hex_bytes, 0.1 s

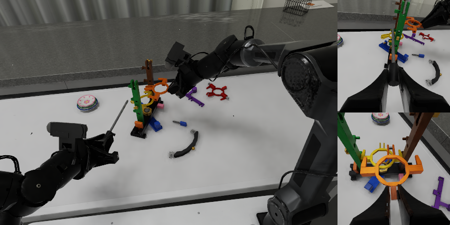R -5 438 557, -62 74 28, 33 -8 94, 8. L -176 442 365, 30 36 89, 95 -16 -26, 15. Camera 582, -3 70 72, 100 4 0

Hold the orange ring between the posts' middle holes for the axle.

81080681280A804803FFF7FA7FB81E800800800FFF
